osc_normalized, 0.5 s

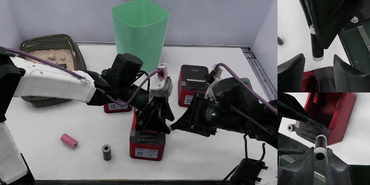R 142 -133 173, 61 51 -61, 14 -82 -55, 18. L 156 -102 163, -30 -90 -32, -95 31 1, 42. Camera -243 3 699, 69 -2 -72, -1 -100 2

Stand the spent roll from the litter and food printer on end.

[0.129, -0.362, -0.158, -0.287, 0.111, -0.067, 1.00, 0.003, 0.440, -0.018, -0.022, 0.017, 0.076, 0.07]
